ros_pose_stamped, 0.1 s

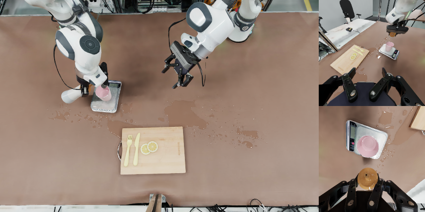R 473 -361 177, 8 -42 -90, 98 20 0, 52. L 465 60 257, 37 -63 -68, -86 -51 0, 85. Camera 864 34 1036, -33 -2 -94, 0 100 -2
right_pose: {position: {x: 0.4728, y: -0.3610, z: 0.1768}, orientation: {x: 0.619, y: 0.755, z: -0.140, w: 0.167}}
right_gripper: {position: 0.0516}
left_pose: {position: {x: 0.4647, y: 0.0595, z: 0.2567}, orientation: {x: 0.797, y: -0.454, z: 0.346, w: 0.196}}
left_gripper: {position: 0.0852}

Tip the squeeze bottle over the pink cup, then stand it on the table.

right_pose: {position: {x: 0.4646, y: -0.4090, z: 0.1948}, orientation: {x: 0.641, y: 0.767, z: -0.014, w: 0.018}}
right_gripper: {position: 0.0118}
left_pose: {position: {x: 0.4648, y: 0.0597, z: 0.2566}, orientation: {x: 0.797, y: -0.454, z: 0.346, w: 0.196}}
